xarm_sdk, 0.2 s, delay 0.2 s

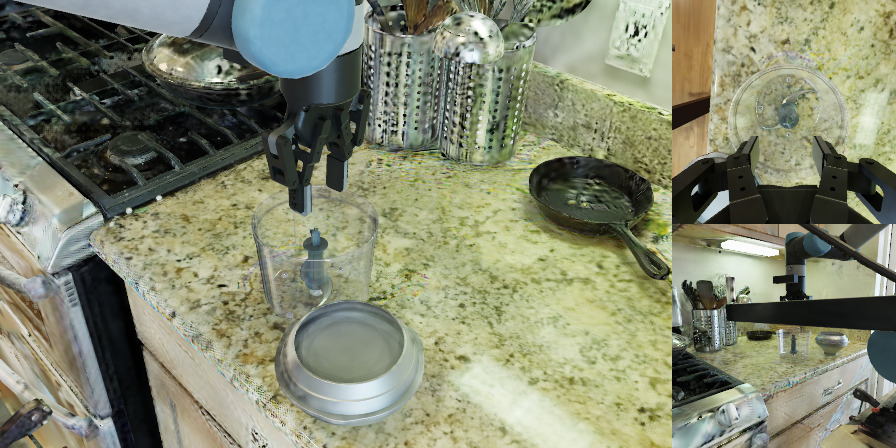R 459 36 152, -2 1 -100, 98 21 -2, 48. Camera 86 -433 552, 52 61 -60, 76 -64 0
arm.set_servo_cartesian([459.0, 35.8, 152.1, -178.8, -0.6, 101.9])
arm.set_gripper_position(484)

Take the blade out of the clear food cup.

arm.set_servo_cartesian([461.6, 42.5, 149.5, -180.1, 0.3, 99.9])
